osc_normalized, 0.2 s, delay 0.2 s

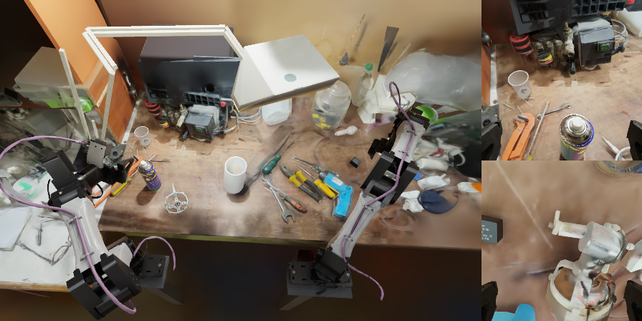R 403 -584 122, 4 -13 -99, -52 -85 9, 89. L 273 357 276, 87 -29 -40, -32 -95 -2, 89. Camera -187 -48 986, 55 2 -84, 5 -100 1

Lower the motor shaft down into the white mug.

[-0.019, -0.026, -0.004, 0.003, 0.002, 0.027, -1.00, 0.000, 0.000, 0.000, 0.000, 0.000, 0.000, -1.00]
